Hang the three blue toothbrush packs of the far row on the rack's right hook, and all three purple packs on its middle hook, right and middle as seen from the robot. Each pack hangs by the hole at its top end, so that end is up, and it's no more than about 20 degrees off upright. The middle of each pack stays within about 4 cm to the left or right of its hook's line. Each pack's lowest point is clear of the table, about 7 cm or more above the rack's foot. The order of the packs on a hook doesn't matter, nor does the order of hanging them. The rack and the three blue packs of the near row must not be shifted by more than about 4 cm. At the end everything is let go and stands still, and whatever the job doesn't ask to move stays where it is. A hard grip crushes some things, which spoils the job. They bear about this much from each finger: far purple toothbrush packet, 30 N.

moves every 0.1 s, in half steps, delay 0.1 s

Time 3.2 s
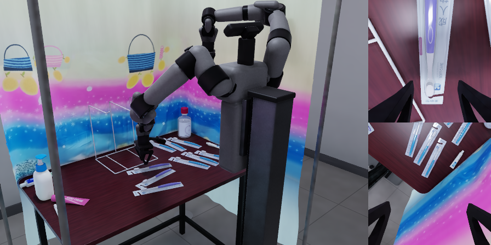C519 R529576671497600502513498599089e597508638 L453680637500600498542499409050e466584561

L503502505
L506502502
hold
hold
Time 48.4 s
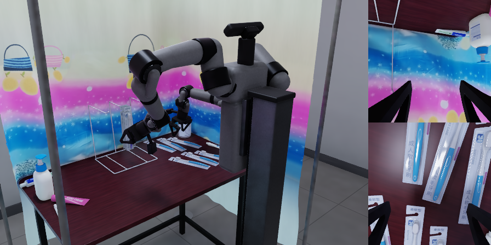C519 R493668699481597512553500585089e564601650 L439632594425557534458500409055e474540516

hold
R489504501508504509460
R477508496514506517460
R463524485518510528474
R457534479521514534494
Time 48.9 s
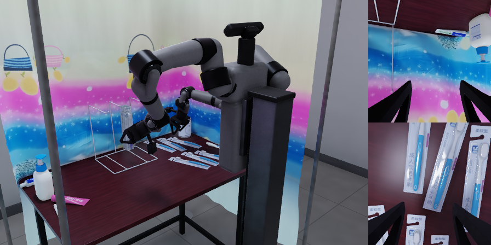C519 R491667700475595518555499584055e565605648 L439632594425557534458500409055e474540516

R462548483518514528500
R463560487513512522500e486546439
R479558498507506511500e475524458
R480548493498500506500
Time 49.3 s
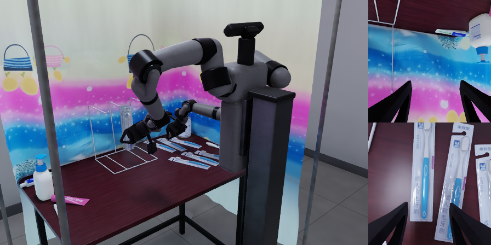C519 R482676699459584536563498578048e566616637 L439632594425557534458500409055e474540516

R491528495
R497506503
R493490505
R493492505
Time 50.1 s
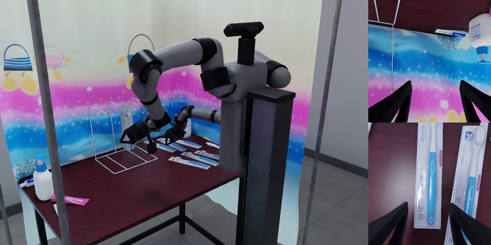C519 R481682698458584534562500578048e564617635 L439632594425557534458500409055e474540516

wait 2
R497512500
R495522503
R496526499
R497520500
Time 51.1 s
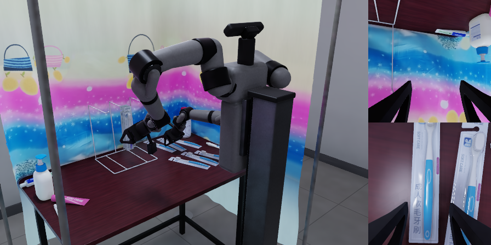C519 R479685700457583535563499578048e560615634 L439632594425557534458500409055e474540516

R500518497
R500512497
R497504500
hold
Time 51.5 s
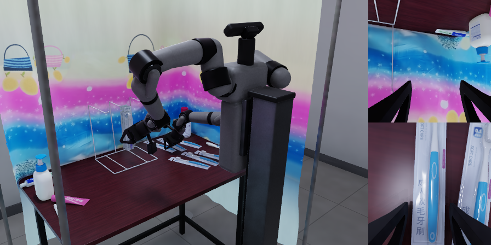C519 R479688699457584534562500578048e559615634 L439632594425557534458500409055e474540516

R503504500
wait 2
R503504500
R500506500
R500508500
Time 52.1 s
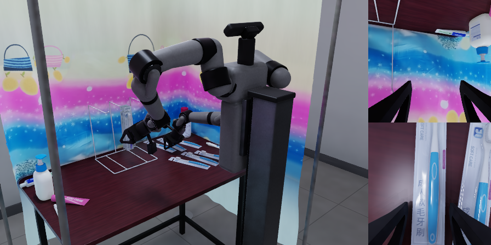C519 R479689699458584534562500578048e558615634 L439632594425557534458500409055e474540516

R497506500
R496502502
R496504502
R497502500500502500495
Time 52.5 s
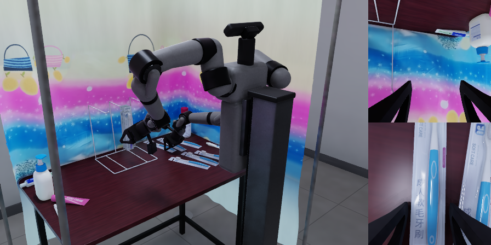C519 R479690699458584534563500578048e557614635 L439632594425557534458500409055e474540516

R500502497500502500495
R503502497500500500492
R503502497500500500492
R503504497500500500492
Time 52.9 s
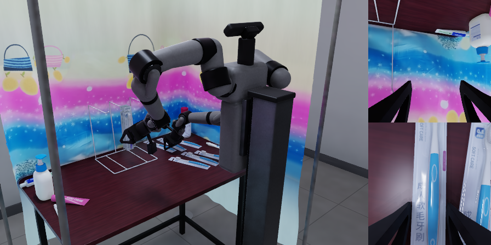C519 R478690700457584534563500578040e557614635 L439632594425557534458500409055e474540516

R502506494498500499492
R501504496498500499495
R501502498500500500496
hold
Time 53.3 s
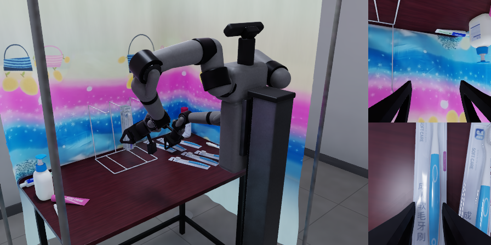C519 R478690700457583534563500578031e557614635 L439632594425557534458500409055e474540516

hold
R500504497
hold
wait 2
R500500500500500500519
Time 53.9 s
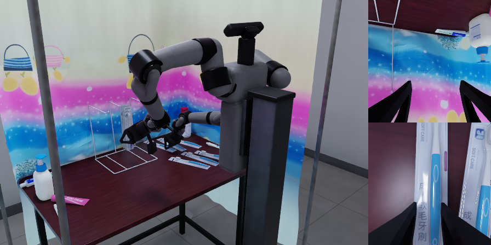C519 R478690700457583534563500578028e557614635 L439632594425557534458500409055e474540516

R500500500500500500519
R501500498500500500512
hold
hold
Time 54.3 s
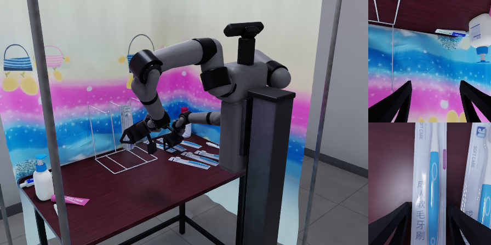C519 R478690699457584534563500578046e557614634 L439632594425557534458500409055e474540516

R497498500
R499498502
R499498502
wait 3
R503492503
R504486501
R502486501
R507502498
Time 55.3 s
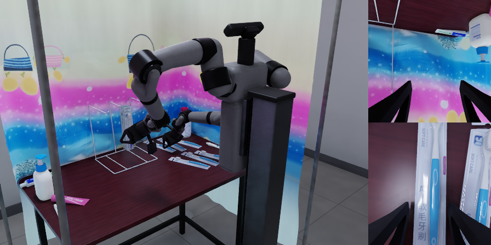C519 R477688700456583535562500578046e557614634 L439632594425557534458500409055e474540516

R507510495
R505512497
R504510498
R500506500
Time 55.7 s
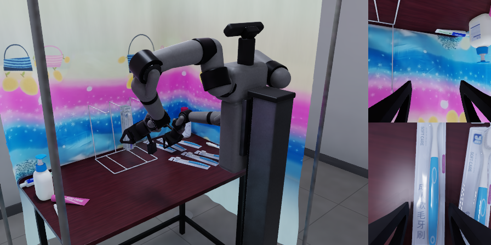C519 R478688699456583534562500578046e558615634 L439632594425557534458500409055e474540516

R497502503
R499504504
R498500506
R498500506
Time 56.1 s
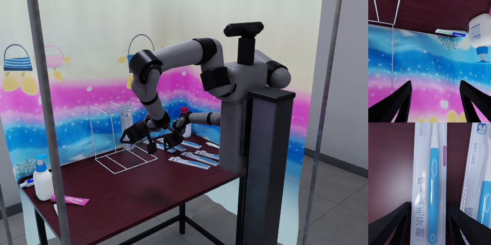C519 R479690699457584534562500578046e558614634 L439632594425557534458500409055e474540516

R499502504500500500495
R499500504501500498495e492500494
R500500506501500498492e494502492
R497500500499500502492
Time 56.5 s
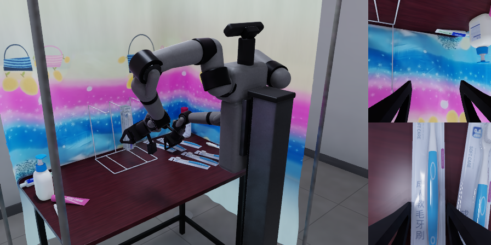C519 R479690700458584535563499578041e557614634 L439632594425557534458500409055e474540516

R498502496499500502492
R501504498500500500492
R501504498
hold
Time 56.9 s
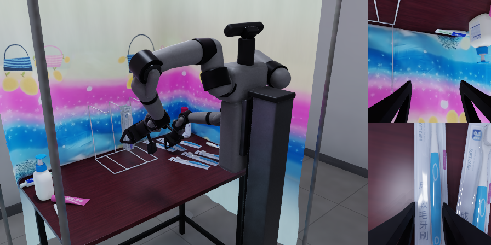C519 R478690700458583535563499578031e556614634 L439632594425557534458500409055e474540516

hold
hold
hold
hold
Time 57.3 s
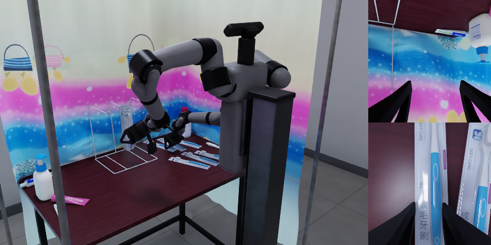C519 R478690700457583535563499578031e556614634 L439632594425557534458500409055e474540516

hold
R501500498500500500517
R503500500500500500517
R502500501500500500510
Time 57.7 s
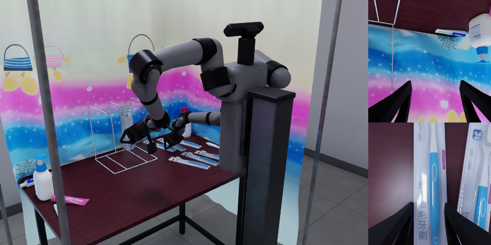C519 R478690700457583535563500578041e556614634 L439632594425557534458500409055e474540516

hold
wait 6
R501484498
R501466498
R508456496502498501500
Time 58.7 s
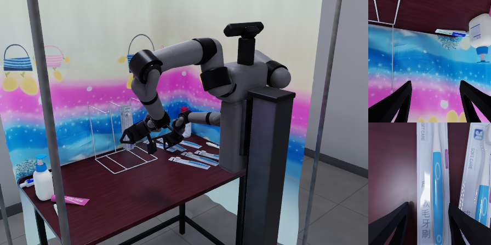C519 R478688700457583534562500578046e557615633 L439632594425557534458500409055e474540516

R519462493503496503500
R527478489502494501500
R529486488
R516492493
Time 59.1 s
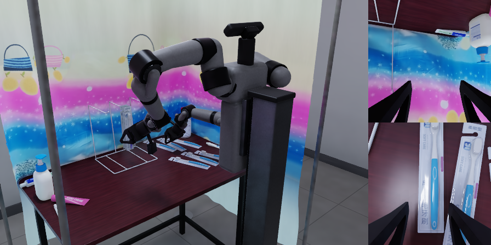C519 R481680699455582535560499580046e563619632 L439632594425557534458500409055e474540516

R504494495
R498498496
R500500494
R500500494
R498500496
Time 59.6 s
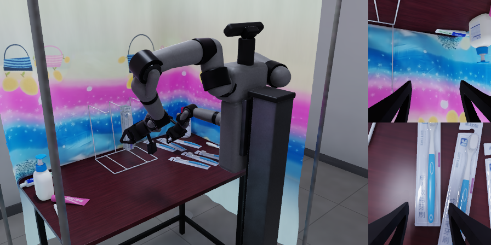C519 R482680699455582535560499580046e565620632 L439632594425557534458500409055e474540516

hold
hold
R494510495502506501513
R489518491502512501513
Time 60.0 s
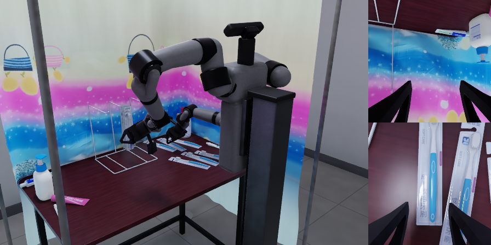C519 R482680698455582534560500580046e566620632 L439632594425557534458500409055e474540516

R491522489500512500508
R491518495
R494512508
R496512507
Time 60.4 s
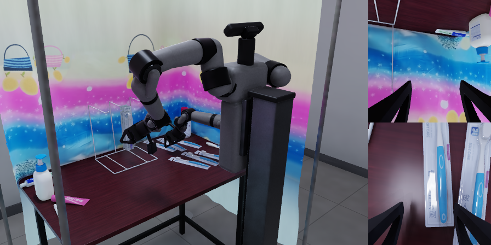C519 R481685695457583535564501577058e562620629 L439632594425557534458500409055e474540516

R498504509
R496500515e485498493
R494502516e482496493
R492502506
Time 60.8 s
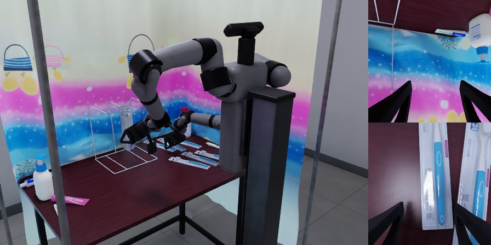C519 R481686697458583537565499576058e561620628 L439632594425557534458500409055e474540516

R496506502
R496504507
R498504506
R498498506
